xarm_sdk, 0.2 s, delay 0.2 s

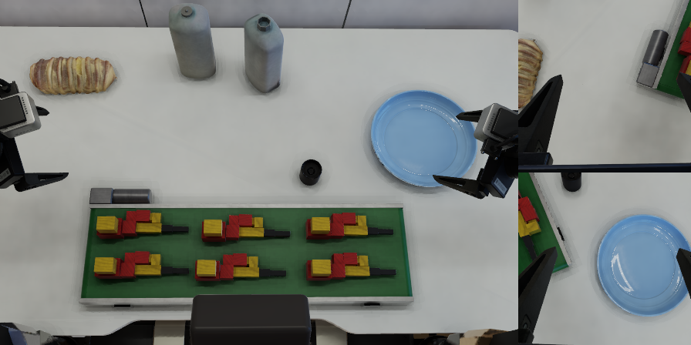R 292 -292 201, 41 63 -66, 90 -41 17, 96. L 292 290 197, 35 -56 -75, -92 -36 -16, 96. Camera 1 2 865, 35 -2 -94, 0 -100 2
right.set_servo_cartesian([291.8, -291.8, 200.9, 165.8, -46.8, 76.2])
right.set_gripper_position(847)
left.set_servo_cartesian([292.3, 290.2, 197.1, -168.0, -39.6, -76.3])
left.set_gripper_position(843)

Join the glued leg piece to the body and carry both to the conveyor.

finish()
